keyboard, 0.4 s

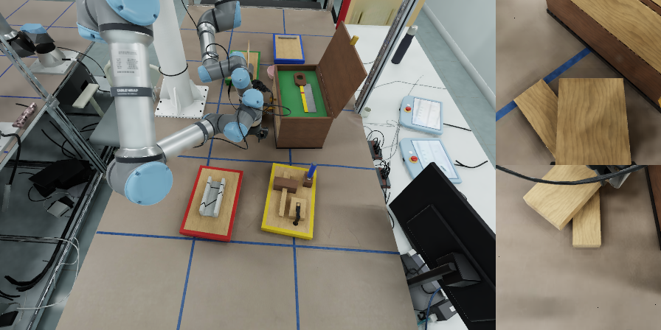R 31 913 782, 2 98 20, 100 -1 -6, 63. L 46 963 1005, 24 94 25, 73 0 -69, 67. Camera 1006, 1 82 57, 100 -1 0

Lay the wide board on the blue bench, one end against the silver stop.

R> x1 L> a3 r14 x40
